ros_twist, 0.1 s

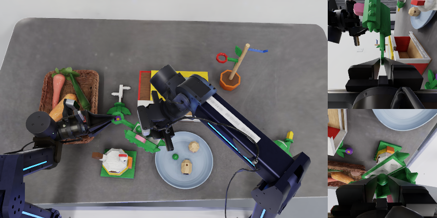R 253 27 198, -13 48 -87, -96 -26 0, 20. L 302 140 173, 28 -96 -1, 0 1 -100, 6. Camera 11 10 865, 43 -3 -90, 0 -100 4

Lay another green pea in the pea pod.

right_twist: {linear: {x: -0.008, y: 0.019, z: 0.009}, angular: {x: 0.12, y: 0.08, z: 0.03}}
right_gripper: {position: 0.015}
left_twist: {linear: {x: 0.000, y: 0.000, z: 0.000}, angular: {x: 0.00, y: 0.00, z: 0.00}}
left_gripper: {position: 0.000}
